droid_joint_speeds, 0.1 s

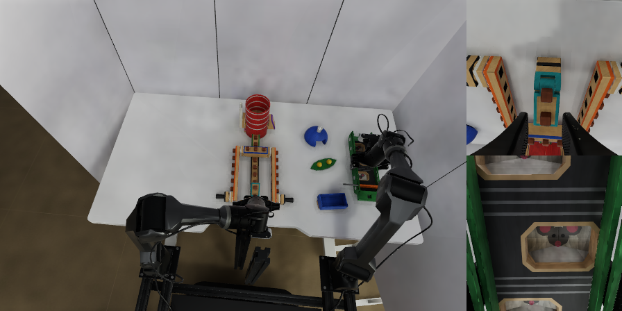R joints -18 114 -82 0 57 -17, 385 -429 25, 8 -1 -100, 0 -100 1, 80. L joints -79 98 -68 40 62 80, 183 -7 108, 54 -3 -84, -2 100 -5, 26. Camera -149 49 993, 49 3 -87, 7 -100 1

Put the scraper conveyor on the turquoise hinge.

[0.50, -0.38, -0.14, -0.19, 0.41, 0.54, 0.60, 0.00, -0.03, 0.01, 0.01, 0.01, -0.01, 0.73]
